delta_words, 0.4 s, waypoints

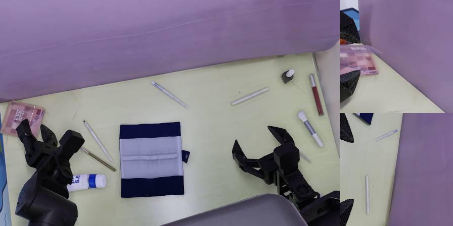R 219 1002 145, -32 59 74, 92 2 39, 95. L -402 1067 172, -45 52 72, 60 78 -19, 51. Camera 1127, 0 98 19, 100 0 0

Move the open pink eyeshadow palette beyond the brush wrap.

L left 25 up 3 away 5 tipaway 1 cw 1 tipleft 3 close 1
